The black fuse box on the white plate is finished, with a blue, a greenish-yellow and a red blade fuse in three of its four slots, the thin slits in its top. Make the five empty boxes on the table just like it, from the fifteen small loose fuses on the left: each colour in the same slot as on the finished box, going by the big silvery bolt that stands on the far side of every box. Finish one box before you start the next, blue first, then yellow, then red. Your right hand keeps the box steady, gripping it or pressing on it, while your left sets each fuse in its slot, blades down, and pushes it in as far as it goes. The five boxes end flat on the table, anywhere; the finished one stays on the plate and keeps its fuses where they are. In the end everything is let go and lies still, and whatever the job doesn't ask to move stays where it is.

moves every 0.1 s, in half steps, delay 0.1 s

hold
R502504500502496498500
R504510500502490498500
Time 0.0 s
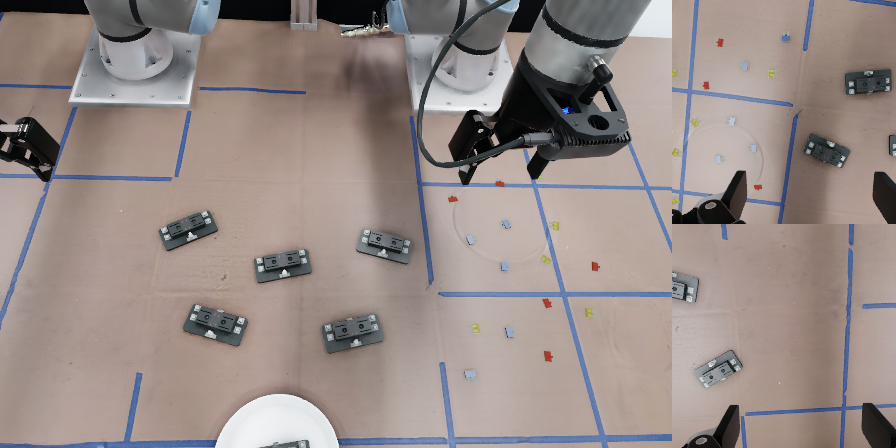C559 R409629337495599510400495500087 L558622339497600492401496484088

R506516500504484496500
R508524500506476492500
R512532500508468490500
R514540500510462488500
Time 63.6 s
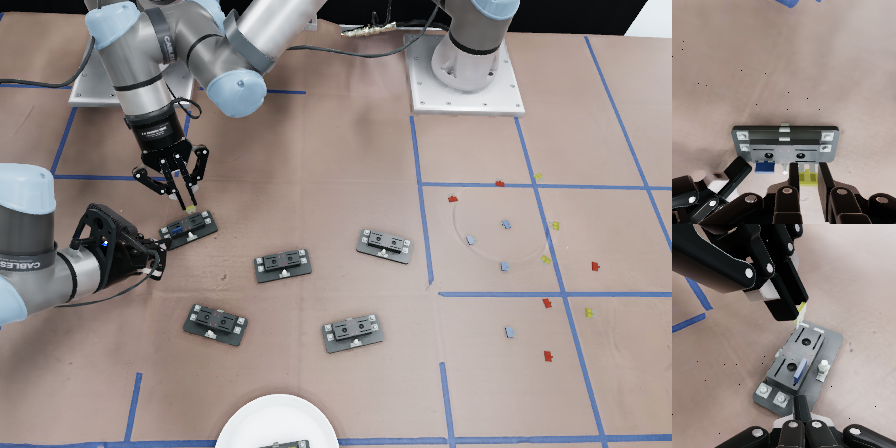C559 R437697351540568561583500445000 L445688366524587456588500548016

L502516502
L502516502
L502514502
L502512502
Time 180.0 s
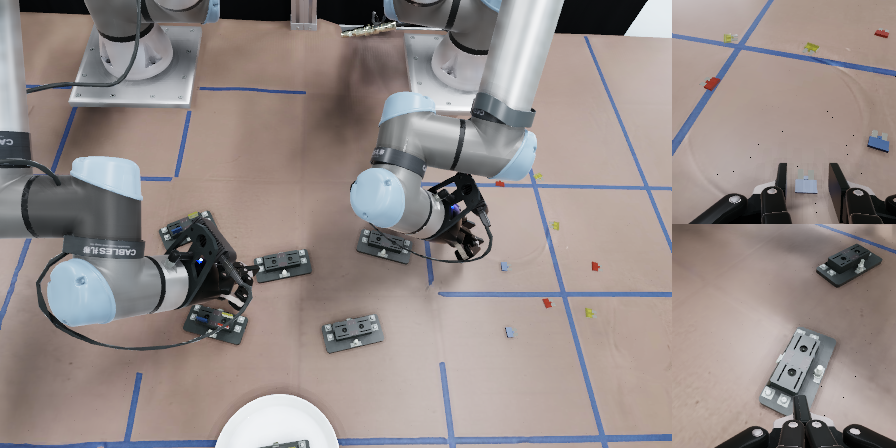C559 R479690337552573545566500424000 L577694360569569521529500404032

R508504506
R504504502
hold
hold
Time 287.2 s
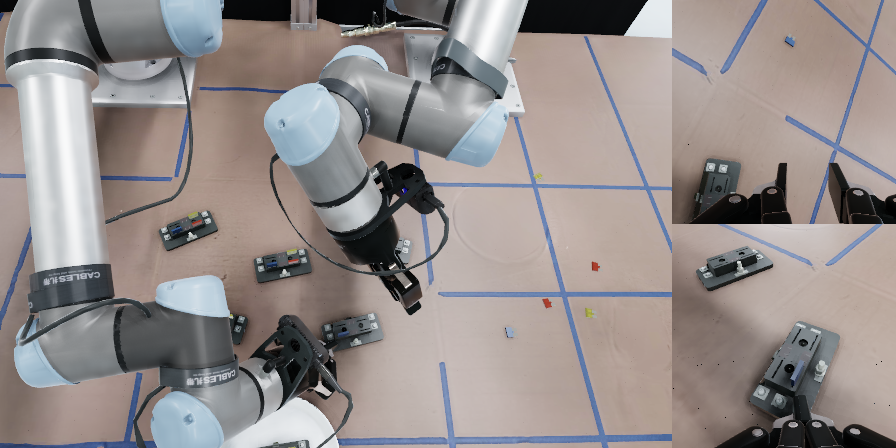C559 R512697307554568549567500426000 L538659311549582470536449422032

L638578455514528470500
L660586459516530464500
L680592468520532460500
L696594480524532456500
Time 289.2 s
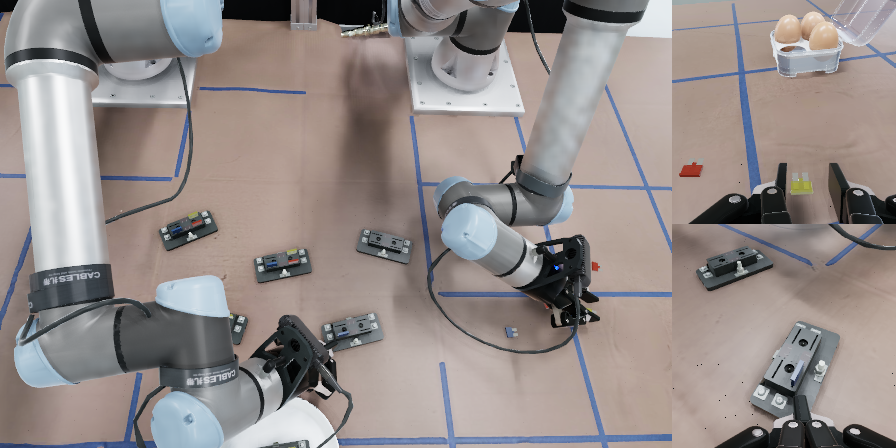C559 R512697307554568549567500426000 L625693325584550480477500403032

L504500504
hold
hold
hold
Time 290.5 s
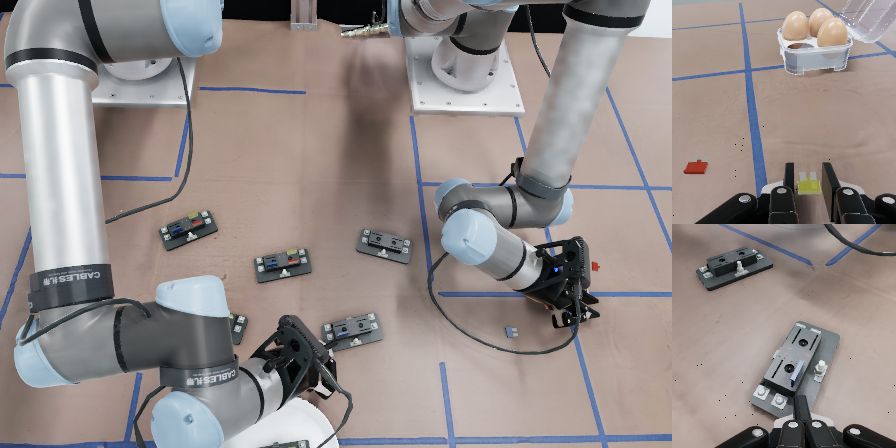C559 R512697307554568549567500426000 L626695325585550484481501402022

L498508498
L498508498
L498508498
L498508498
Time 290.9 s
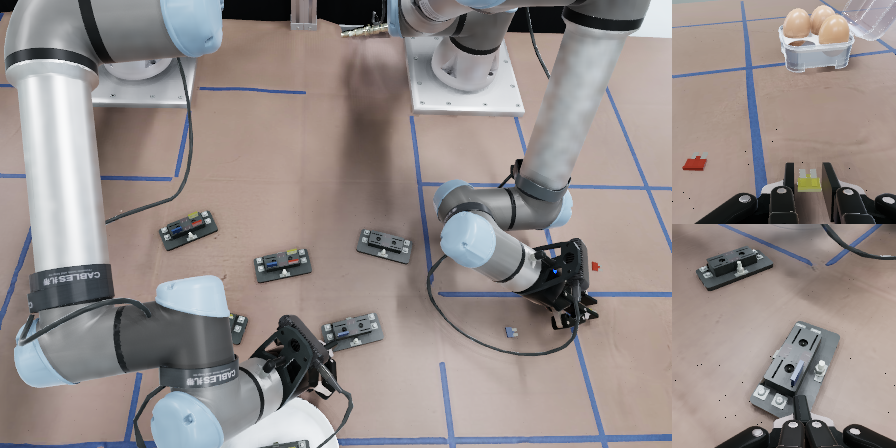C559 R512697307554568549567500426000 L626696325585550484481501402022

L500508498
L500506498
L500504498
hold
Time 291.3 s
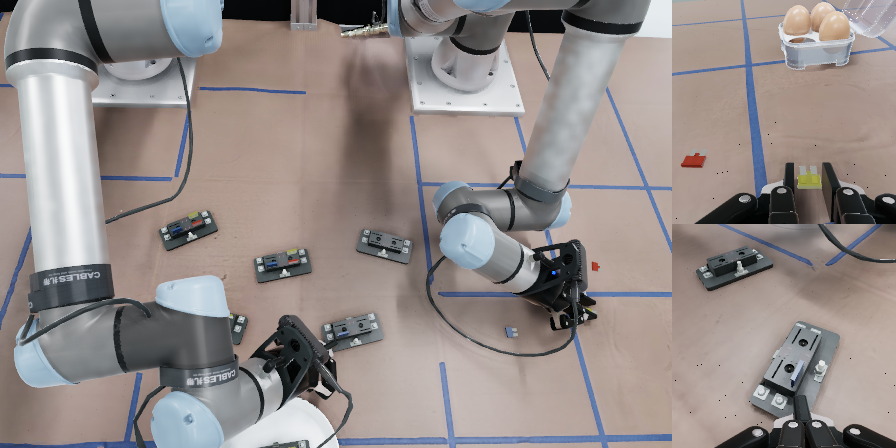C559 R512697307554568549567500426000 L626697325585550484481501402022

hold
hold
hold
L498500500500500500478
L500500500500500500478
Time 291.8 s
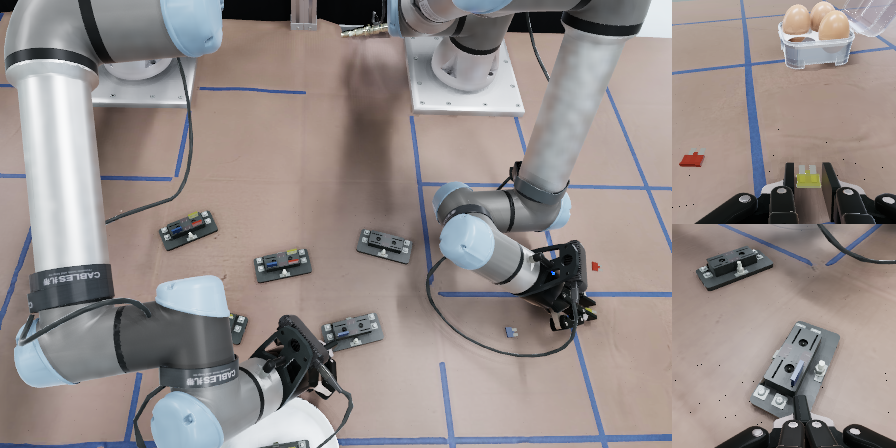C559 R512697307554568549567500426000 L626697325585550484481500402022

L500500500500500500478
hold
L500500500500500500484
L500500500500500500484
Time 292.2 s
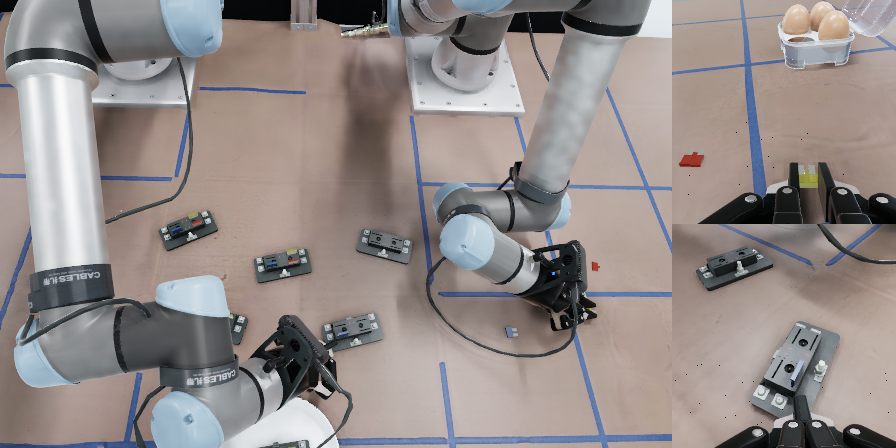C559 R512697307554568549567500426000 L626697325585550484481500402016

L500500500500500500484
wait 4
L500488500
L500476500
L500476500
L498470500484496508490
L496468500470492514490
L492466500458488522490
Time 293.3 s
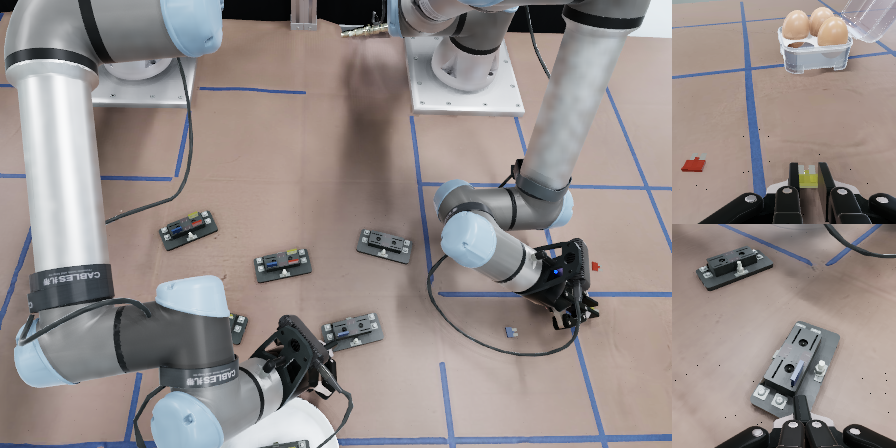C559 R512697307554568549567500426000 L625695325584551483482498402016

L490464500450484526490
L488462500446482530490
L486462500444480531490
L484462500446480534490
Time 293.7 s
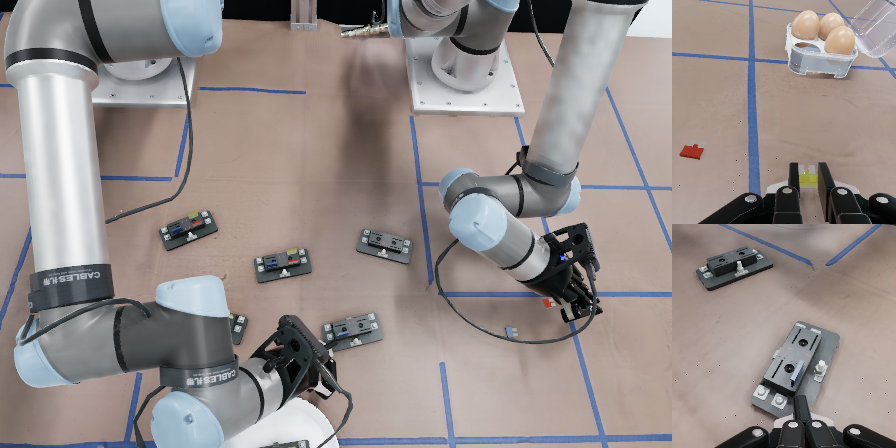C559 R512697307554568549567500426000 L624691325580556478490476404016

L482462498446478534490
L480462498448478536490
L480460498448476536490
L478460498450476538490
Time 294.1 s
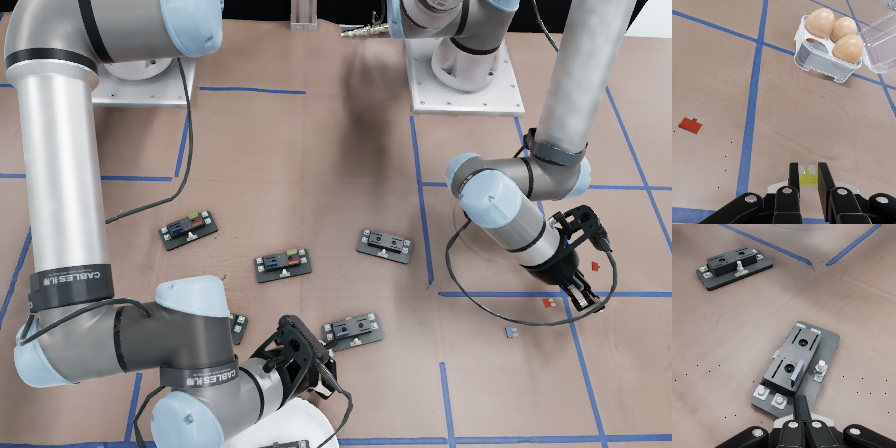C559 R512697307554568549567500426000 L622687325574561471503454411016

L478462500450474540490
L476462500452474540490
L474462500454472542490
L474462500456472542490
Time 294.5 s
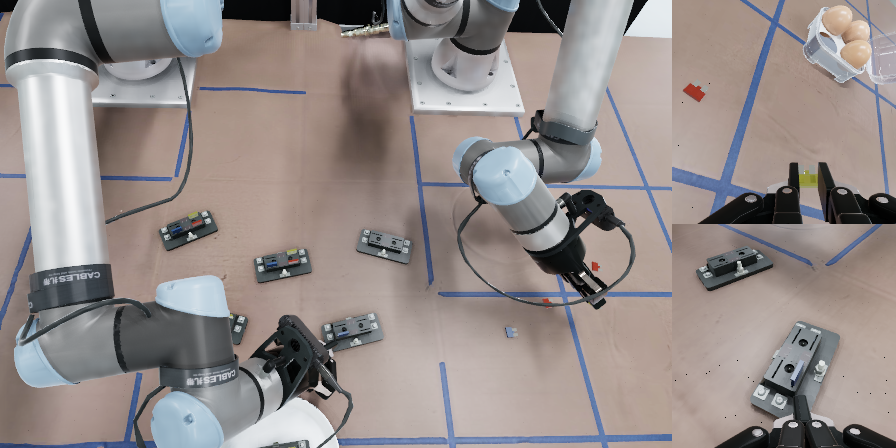C559 R512697307554568549567500426000 L619682324567566466521439424016

L472462500458470542490
L472462500460470544490
L470464500460470544490
L478472500470476534490
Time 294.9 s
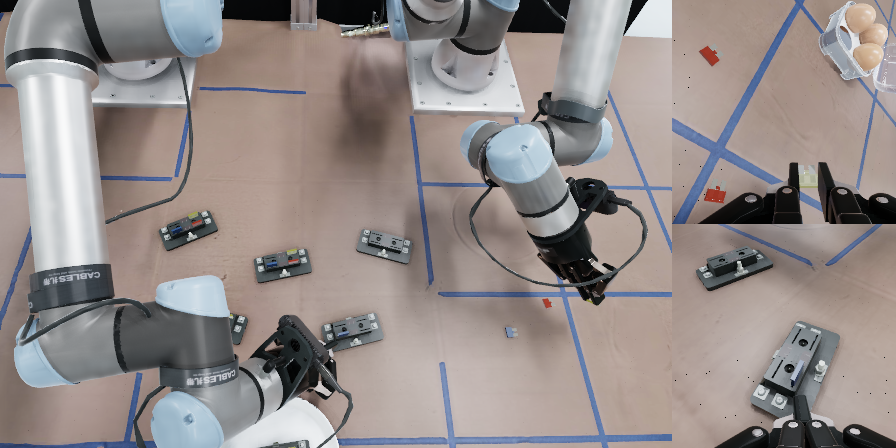C559 R512697307554568549567500426000 L616678324559570461541432439016

L484480502480484524490
L492488502488490514490
L496494502494496506490
L498496502
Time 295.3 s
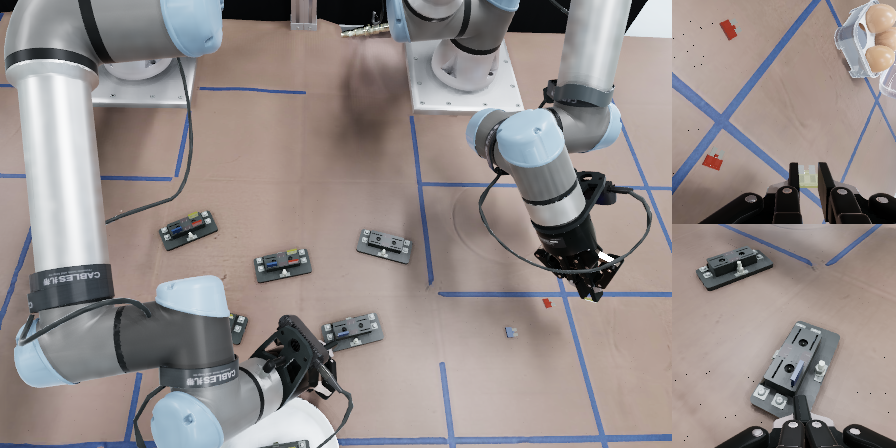C559 R512697307554568549567500426000 L614676324555573459551432448016

hold
hold
hold
hold
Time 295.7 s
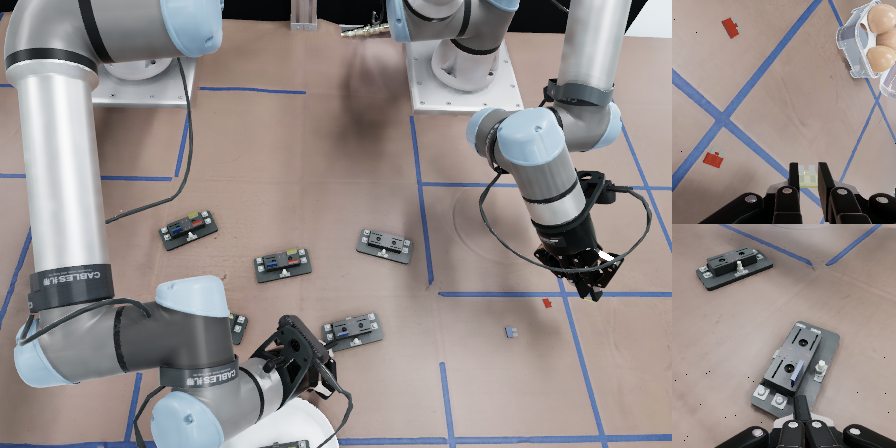C559 R512697307554568549567500426000 L614675324555572459551431448016

L496498500500498502490
L488500496498498504490
L474504492494494508490
L454506484490492514490
L436508475484488520490
L416512469480484526490
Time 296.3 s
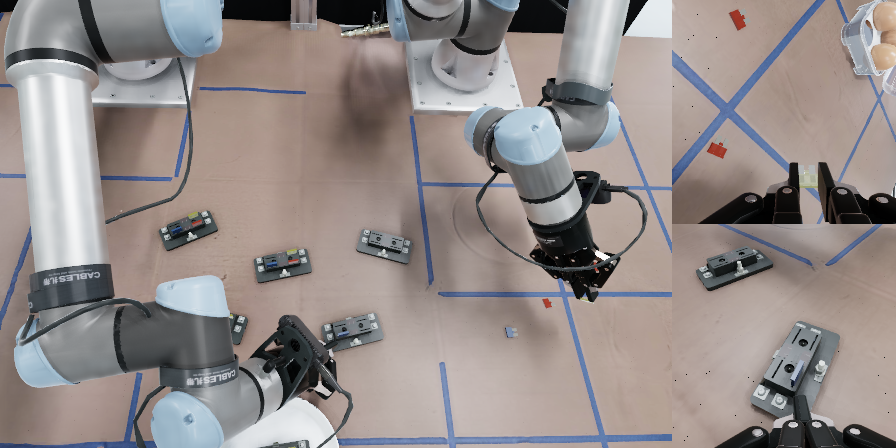C559 R512697307554568549567500426000 L610676323553573458555432452016

L396516467478480532490
L380520465476476536490
L364522465474472540490
L350524467474470544490
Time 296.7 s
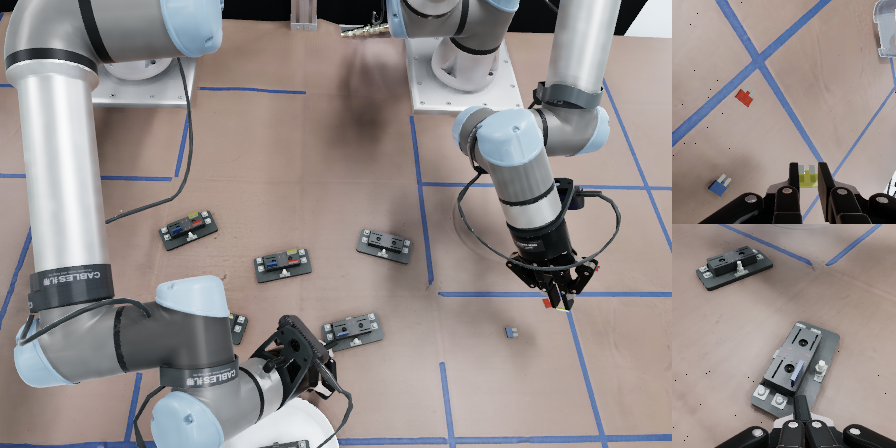C559 R512697307554568549567500426000 L598677319547576455568436464016

L338526469474468548490
L330526474476466550490
L322526478476464552490
L318526484478462554490
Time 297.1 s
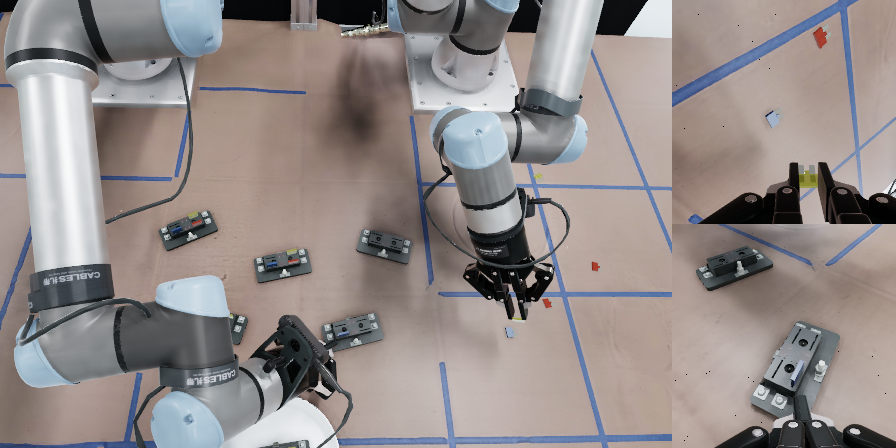C559 R512697307554568549567500426000 L579680315538579452583448481016

L316526492482460554490
L318526498484460554490
L320524506486460552490
L326524510490460550490
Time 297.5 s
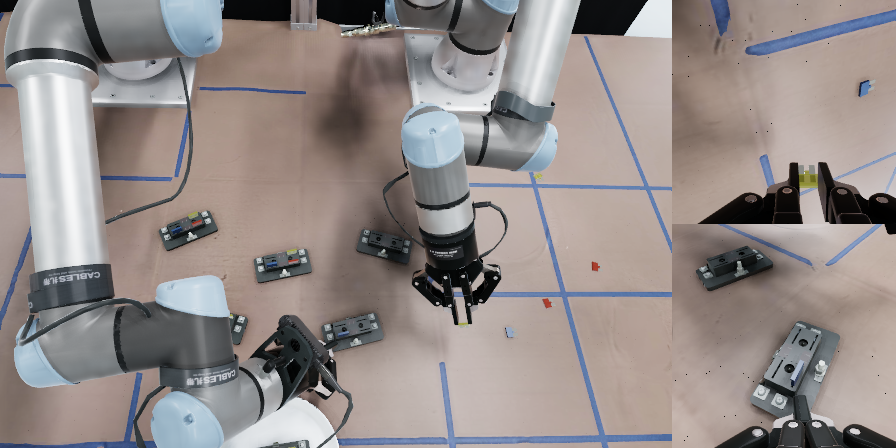C559 R512697307554568549567500426000 L557682314528582450594467499016

L336522516492462546490
L346520519494464544490
L360520523496468540490
L376518523498470534490
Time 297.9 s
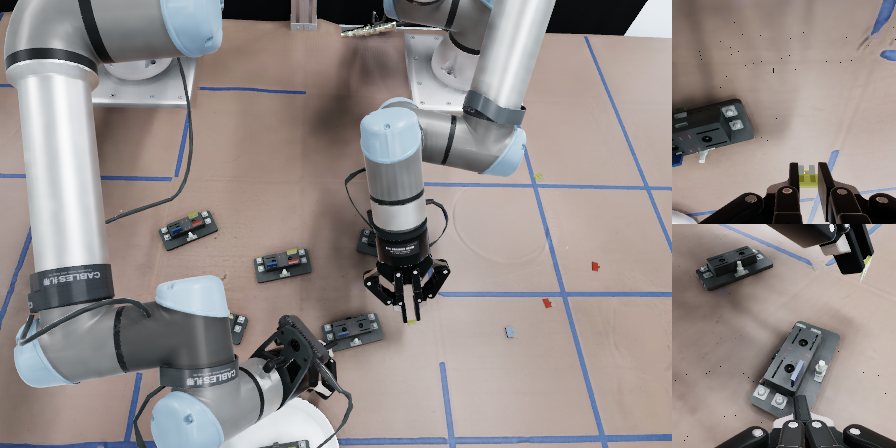C559 R512697307554568549567500426000 L538685316520585451598486515016

L396516521498476530490
L416512519500480522490
L440510513500486516490
L462508510500490510490
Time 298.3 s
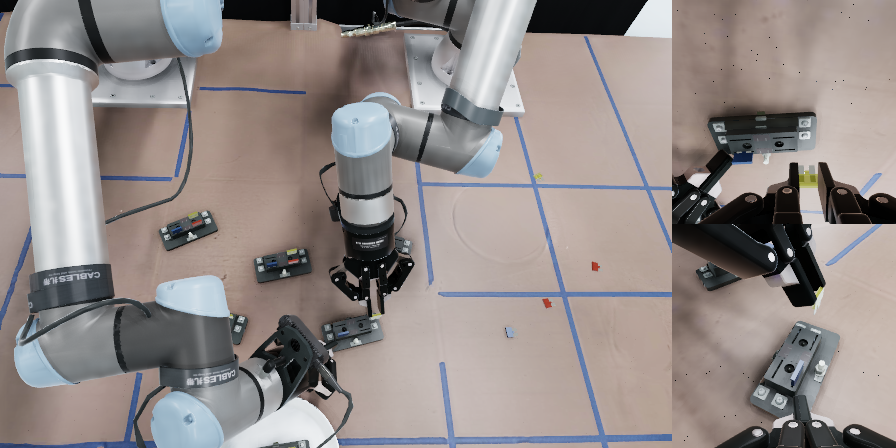C559 R512697307554568549567500426000 L526686319515586451597497525016

L478506506500494506490
L488504502
L494504500
L496504500
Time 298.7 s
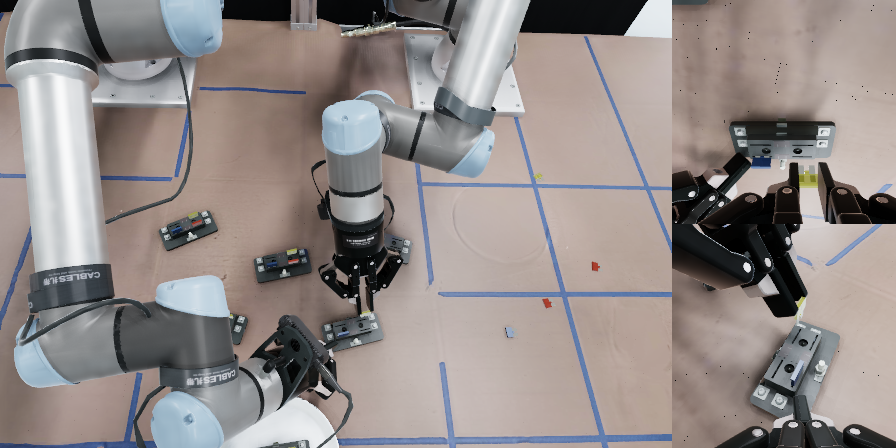C559 R512697307554568549567500426000 L523686319514586452596500527016

L498504500
L498504500
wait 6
L500504500
L500508502
L502512502
L502512502
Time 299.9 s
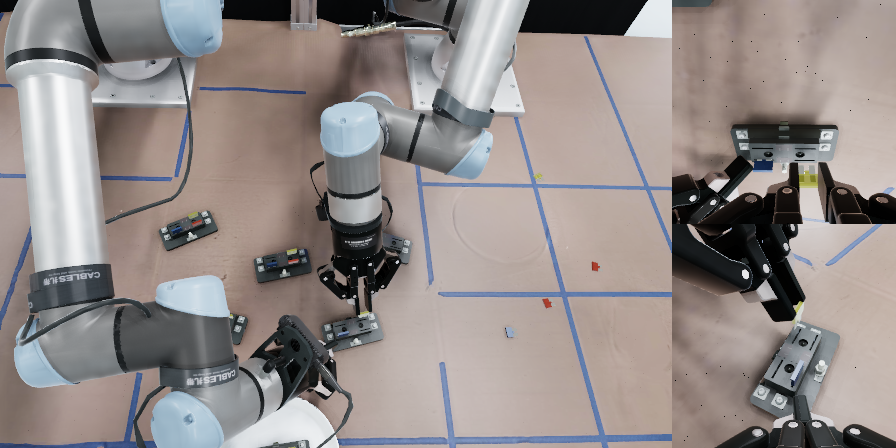C559 R512697307554568549567500426000 L523687319514587452596500527016

L502514504
L502514502
L500514502
L500514502
